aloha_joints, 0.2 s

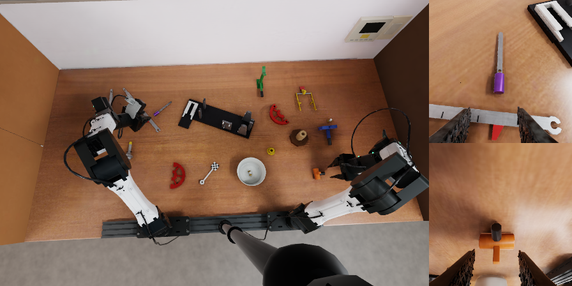R joints -54 111 67 -66 -13 33, 178 -431 52, -1 39 -92, -100 -2 1, 36. L joints 26 130 86 -30 47 63, 470 336 44, 49 -58 -66, -72 -69 8, 39. Camera 29 56 949, 31 -2 -95, -5 -100 0
[0.445, 2.274, 1.508, -0.522, 0.816, 1.091, 0.45, -0.950, 1.930, 1.173, -1.157, -0.224, 0.569, 0.42]

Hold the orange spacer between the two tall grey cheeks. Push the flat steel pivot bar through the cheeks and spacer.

[0.452, 2.221, 1.439, -0.482, 0.836, 1.148, 0.45, -0.950, 1.930, 1.173, -1.157, -0.224, 0.569, 0.43]
